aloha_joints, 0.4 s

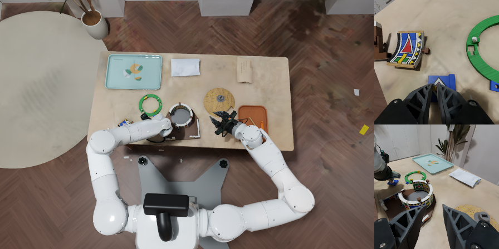R joints -16 -14 -6 -103 69 8 21, 482 -175 189, 54 68 -50, 79 -62 1, 24. L joints 6 -67 31 -81 -159 -28 79, 446 209 27, 17 51 -84, 77 -60 -21, 7. Camera 112 -71 1398, 26 2 -97, 5 -100 -1
[0.109, -1.167, 0.535, -1.419, -2.783, -0.480, 1.373, 0.09, -0.271, -0.244, -0.103, -1.801, 1.210, 0.132, 0.364, 0.31]

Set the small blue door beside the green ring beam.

[0.098, -1.166, 0.533, -1.432, -2.786, -0.481, 1.383, 0.14, -0.271, -0.244, -0.103, -1.801, 1.210, 0.132, 0.364, 0.31]
